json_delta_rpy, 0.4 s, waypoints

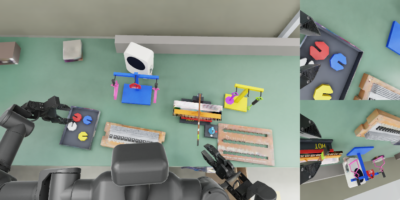R 220 -315 131, 77 55 -31, 42 -8 91, 48. L 404 397 71, 18 -53 -83, -95 -31 0, 60. Camera 0 -30 1278, 38 -1 -92, 1 -100 1

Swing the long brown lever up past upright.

{"right": {"position": {"x": -2.1, "y": 5.1, "z": -0.7}, "rotation": {"roll": -1.5, "pitch": -0.8, "yaw": 1.5}}, "left": {"position": {"x": 0.0, "y": 0.0, "z": -0.1}, "grip": 0.57}}
